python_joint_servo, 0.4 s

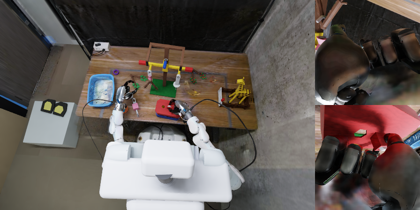R joints -84 -39 -16 -147 -34 -30 13, 377 -31 136, 12 65 -75, -99 17 -1, 18, tips -25 -147 237, -25 -174 238, -7 -144 142, 13 -145 137, 32 -150 128. L joints 74 -5 -23 -101 35 -36 -9, 516 236 177, 62 -73 -28, 79 55 27, 45, tips -37 141 234, -37 197 234, -12 152 144, 5 158 133, 24 163 123. Camera -47 28 1254, 36 2 -93, 6 -100 0
right.servo_j([-1.475, -0.688, -0.274, -2.565, -0.601, -0.530, 0.226])
right.gripper.move(0.018)
right.move_thumb(-0.025, -0.147, 0.237)
right.move_index(-0.025, -0.174, 0.238)
right.move_middle(-0.007, -0.144, 0.142)
right.move_ring(0.013, -0.145, 0.137)
right.move_little(0.032, -0.150, 0.128)
left.servo_j([1.287, -0.080, -0.396, -1.761, 0.617, -0.632, -0.152])
left.gripper.move(0.045)
left.move_thumb(-0.037, 0.141, 0.234)
left.move_index(-0.037, 0.197, 0.234)
left.move_middle(-0.012, 0.152, 0.144)
left.move_ring(0.005, 0.158, 0.133)
left.move_little(0.024, 0.163, 0.123)

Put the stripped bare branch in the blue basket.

right.servo_j([-1.469, -0.676, -0.302, -2.450, -0.587, -0.448, 0.156])
right.gripper.move(0.000)
left.gripper.move(0.048)
left.move_thumb(-0.037, 0.142, 0.234)
left.move_index(-0.037, 0.196, 0.234)
